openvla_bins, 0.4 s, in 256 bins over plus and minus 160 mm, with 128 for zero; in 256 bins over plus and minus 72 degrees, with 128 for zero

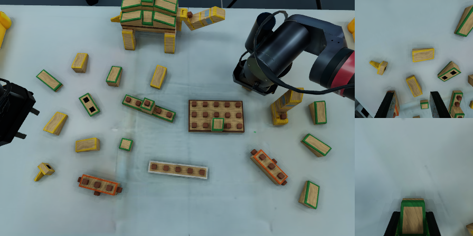R 216 -102 656, 8 14 99, 89 44 -13, 31. L -335 10 486, -1 29 96, 36 -89 27, 47. Camera 623, 1 -29 -96

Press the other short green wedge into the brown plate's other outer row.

128 126 122 128 128 128 0 128 128 128 128 128 128 255
